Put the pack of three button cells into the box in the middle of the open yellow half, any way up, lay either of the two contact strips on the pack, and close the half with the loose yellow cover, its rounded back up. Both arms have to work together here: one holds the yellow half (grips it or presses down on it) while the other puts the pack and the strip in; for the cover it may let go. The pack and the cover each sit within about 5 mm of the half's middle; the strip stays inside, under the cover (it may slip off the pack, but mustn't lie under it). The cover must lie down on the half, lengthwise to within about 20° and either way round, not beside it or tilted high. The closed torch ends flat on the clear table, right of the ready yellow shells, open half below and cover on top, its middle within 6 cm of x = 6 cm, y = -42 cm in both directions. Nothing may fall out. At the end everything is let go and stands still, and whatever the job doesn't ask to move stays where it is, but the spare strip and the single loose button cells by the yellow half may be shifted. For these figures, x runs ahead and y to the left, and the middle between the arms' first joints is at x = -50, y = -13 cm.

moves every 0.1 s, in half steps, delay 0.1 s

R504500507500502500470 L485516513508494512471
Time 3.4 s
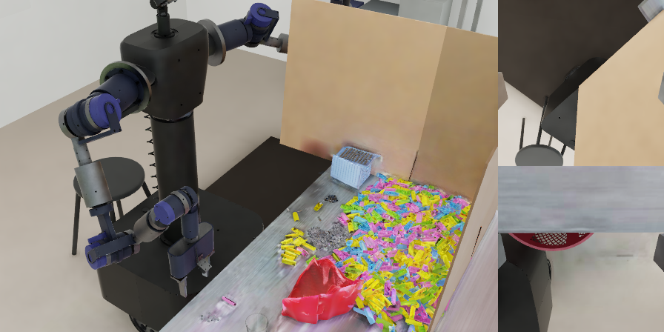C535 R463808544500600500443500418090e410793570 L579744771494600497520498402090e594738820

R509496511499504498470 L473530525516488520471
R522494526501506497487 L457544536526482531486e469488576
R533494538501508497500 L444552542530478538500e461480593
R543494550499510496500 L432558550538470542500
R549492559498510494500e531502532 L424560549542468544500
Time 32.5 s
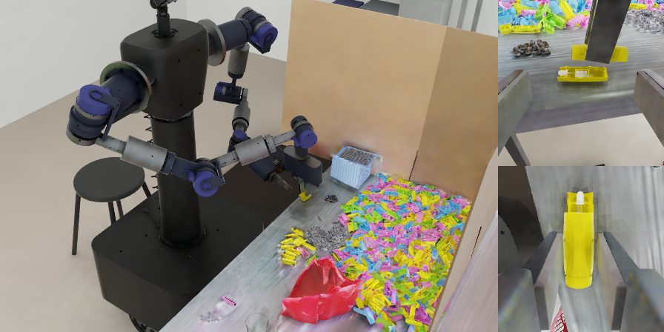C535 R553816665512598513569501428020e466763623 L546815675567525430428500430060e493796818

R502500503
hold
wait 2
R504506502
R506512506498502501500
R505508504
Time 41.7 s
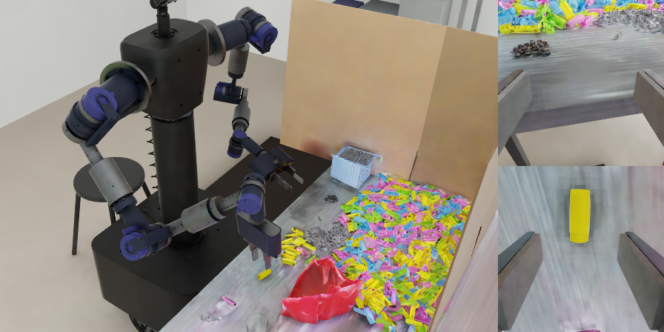C535 R512808566508599507569500428045e435779562 L546815675567525430428500430060e493796818

hold
hold
hold
hold
hold
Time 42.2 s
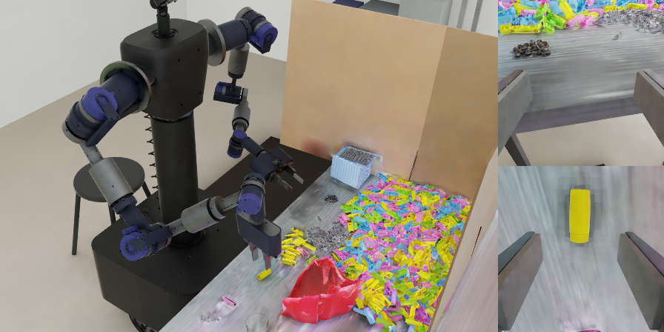C535 R512808566508599507569500427045e435779562 L546815675567525430428500430060e493796818

hold
hold
hold
hold
hold
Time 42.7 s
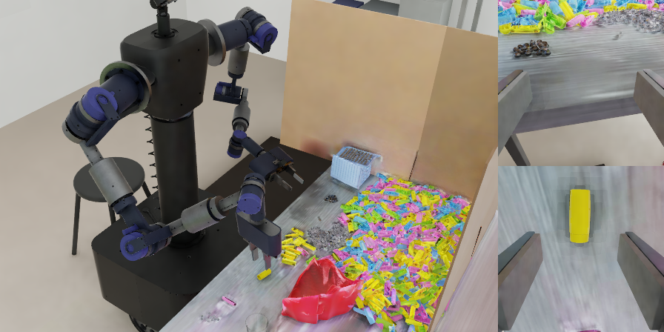C535 R512808566508599507569500427045e435779562 L546815675567525430428500430060e493796818

done
